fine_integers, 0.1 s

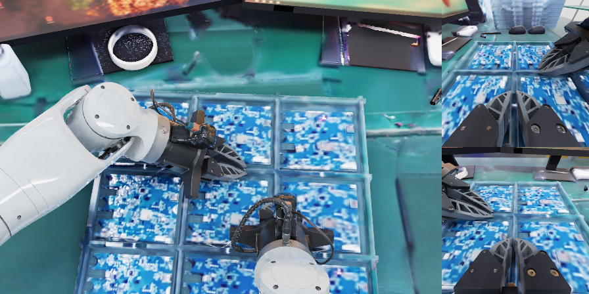R 353 -85 43, 71 -8 -70, -10 -100 1, 6. L 429 -29 43, -9 -79 -60, -99 11 0, 6. Camera 121 17 792, 42 -2 -91, -5 -100 0
35331,-8469,4309,28506,-1343,12011,600,42900,-2908,4323,15607,-17427,7793,580

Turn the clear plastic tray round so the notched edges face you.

36372,-8993,4266,29028,238,12199,0,43146,-2509,4198,16806,-16532,8281,0
